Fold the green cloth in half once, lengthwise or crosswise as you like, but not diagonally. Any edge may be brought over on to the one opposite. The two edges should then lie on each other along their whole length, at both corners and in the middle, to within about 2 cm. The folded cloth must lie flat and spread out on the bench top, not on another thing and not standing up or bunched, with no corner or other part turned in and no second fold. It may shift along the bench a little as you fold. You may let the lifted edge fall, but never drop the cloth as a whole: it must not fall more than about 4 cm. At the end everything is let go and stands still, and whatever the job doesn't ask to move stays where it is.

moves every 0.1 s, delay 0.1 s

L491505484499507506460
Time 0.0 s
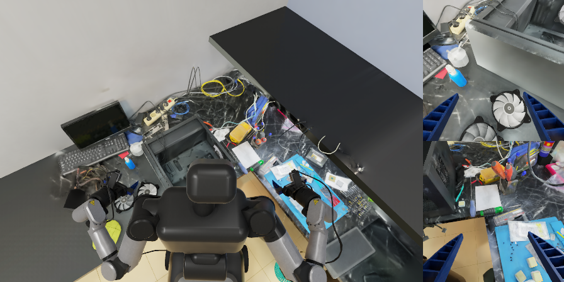C560 R595789360469560574592498540102e589745249 L391794359533560573591499459102e406767257

L483509469498514511460
L474512458497517514460e483468482
L472513454497519516472e482463481
L471515451496519516484
L473514452496519516495
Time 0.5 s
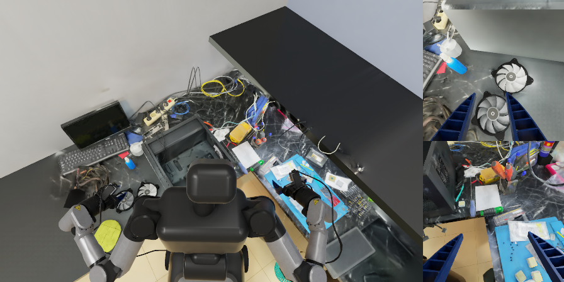C560 R595789360469560574592498540102e589745249 L382799341537570561573518435045e401756252

L472513453497519516500e490470489
L472513452497519516500e491467488
L472515450496519516500
L473515451496520516500
L472513452496519516500e497476492
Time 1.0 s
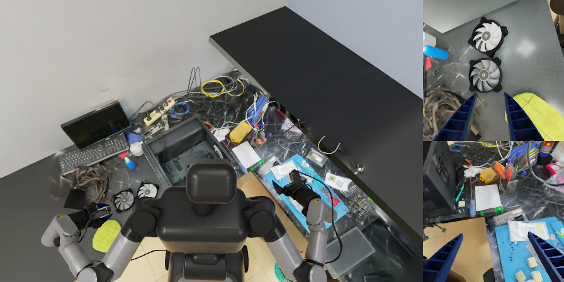C560 R595789360469560574592498540102e589745249 L368806316533584544536531412042e397744247

L472512452497519516500e499473490
L473514450496520516500
L473514451496519516500
L473514453497519516500
L472513452497519517500e506483491
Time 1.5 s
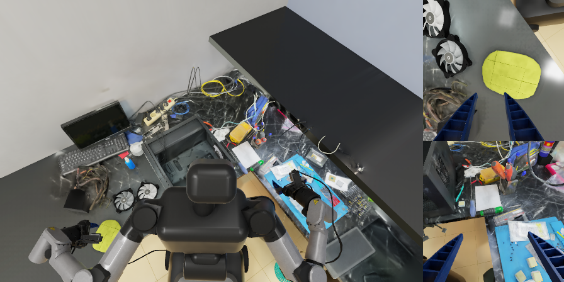C560 R595789360469560574592498540102e589745249 L354813292520594528491531405042e398736243

L478510462498514513500e504480492
L485508468497510509500
L493505485499505504500
L498502495
hold
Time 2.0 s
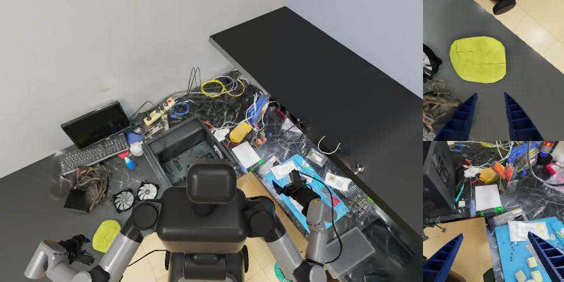C560 R595789360469560574592498540102e589745249 L345816278508597523467524409042e400732241

hold
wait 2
L504520499501500500500
L507539498503499499500
L510554497504498498500
L509558498504497498500
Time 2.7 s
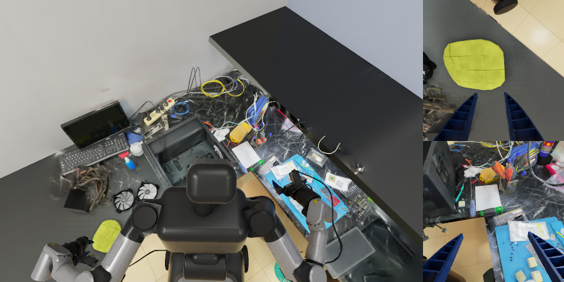C560 R595789360469560574592498540102e589745249 L347827277509596525468527409042e400737242

L508543499503498498500e500523509
L505526500
L501511500
L500504501
hold
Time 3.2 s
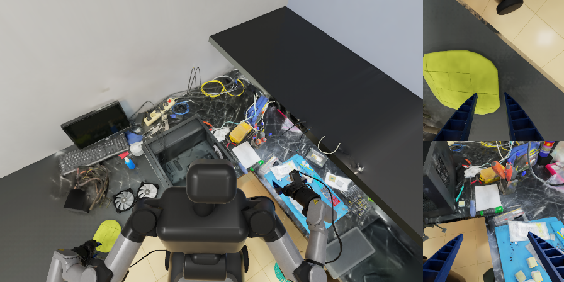C560 R595789360469560574592498540102e589745249 L350842277510595529470531410042e401747245

hold
L499502499500499501500
L499503499
L500504499
L499504499
L499504499501499500500
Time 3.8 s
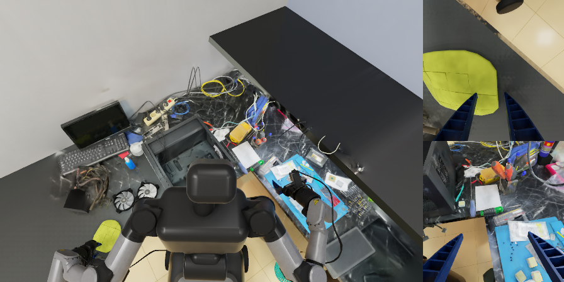C560 R595789360469560574592498540102e589745249 L349843276510595529470531409042e401747245

L499503499
L499502500
L499502500
L499503501
L500503500
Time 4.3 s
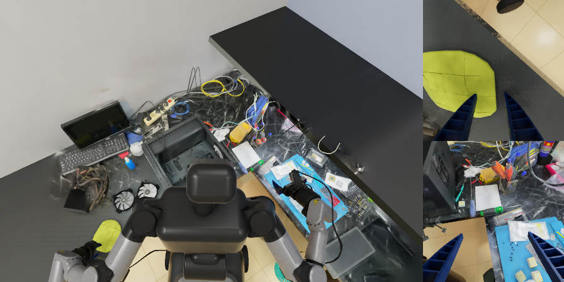C560 R595789360469560574592498540102e589745249 L349844276510595530471531410042e401748246

L500500500
hold
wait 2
L500496500500500500460
L500491500500500500460
L499492499500500500472
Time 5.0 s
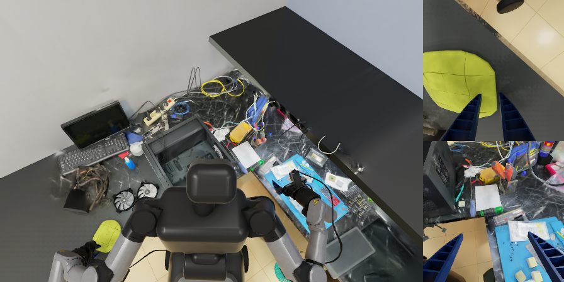C560 R595789360469560574592498540102e589745249 L349844276510595530471531410028e401748246

L499496499500500500492
L499499500500500500492
L499499500500500500492
L499491502495500502492
L500482504490501503492
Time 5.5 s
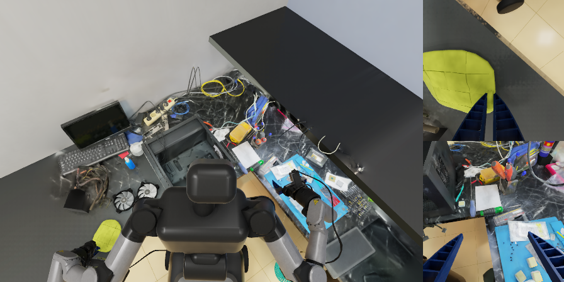C560 R595789360469560574592498540102e589745249 L349842276510595530471531409009e401747245

L501474507487502505492
L503470507485502506492
L506469514484502506492
L507469519483502505492
L510474527484503505492
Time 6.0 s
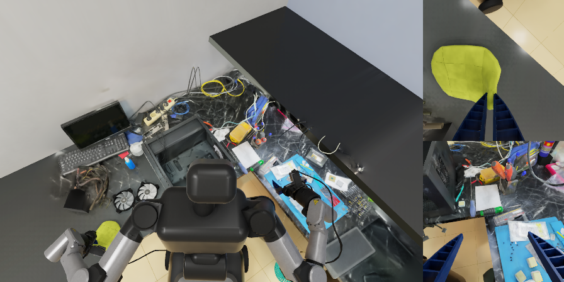C560 R595789360469560574592498540102e589745249 L350830280502600507471507404009e399733242

L510478532484502506492
L513488538485502505492
L514496541486503504492e457483551
L513506540488503504492e458484561
L512513535488503503492
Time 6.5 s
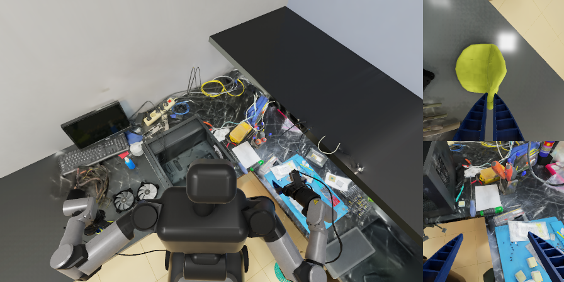C560 R595789360469560574592498540102e589745249 L356822298493597477472476407009e381724260

L511520531489502503492
L509523529490501503492e480502569
L506523523493501502492e488506557
L502521518495502502492
L504520513497501501492
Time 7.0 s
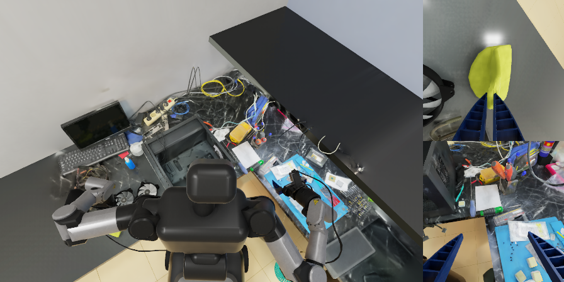C560 R595789360469560574592498540102e589745249 L360832312488591461472459413009e370725288

L505517512
L502509507e500503510
L501503503e499495508
hold
hold
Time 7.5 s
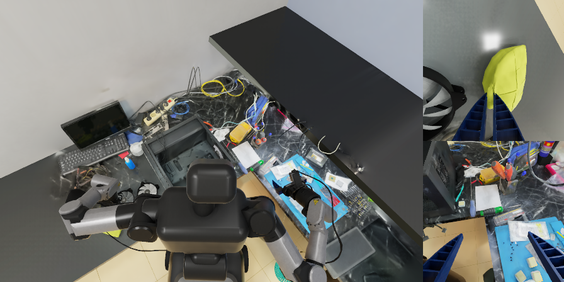C560 R595789360469560574592498540102e589745249 L362837315487590459472457414009e370731294

hold
L500500502501500500514
L501500503501500500512
L502499505500500500523
L502498507500500500515e499494511
L502490506504500499508e497474508
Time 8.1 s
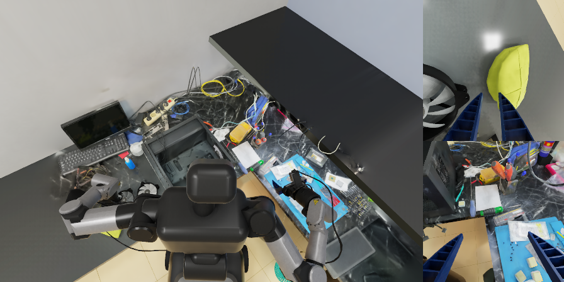C560 R595789360469560574592498540102e589745249 L362837317487591460472458414029e370729295

L500481506508500498500
L493476497509499499500
L496479496508500498500
L501488493502502499500e503479495
L509487496505502496500e501506456
